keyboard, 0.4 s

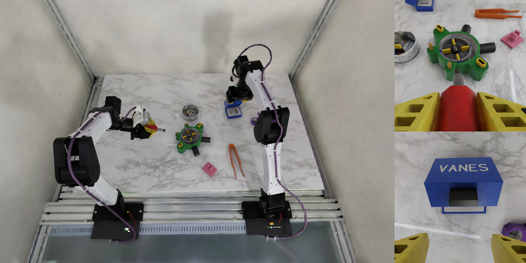R 201 823 656, -4 99 14, 98 2 19, 55. L -179 794 481, 87 48 13, 15 -1 -99, 30. Camera 943, 1 86 51, 100 -1 0

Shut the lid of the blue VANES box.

R> a1 f2 w1 x1 L> x30
